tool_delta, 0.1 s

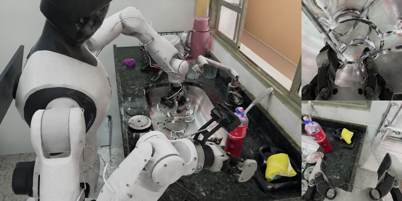R 229 486 526, 86 31 40, 43 -1 -90, 120. L 136 794 1213, 3 100 -1, -79 3 61, 53. Camera 906, 0 52 85, 100 0 0

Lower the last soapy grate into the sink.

L500498523500500500459
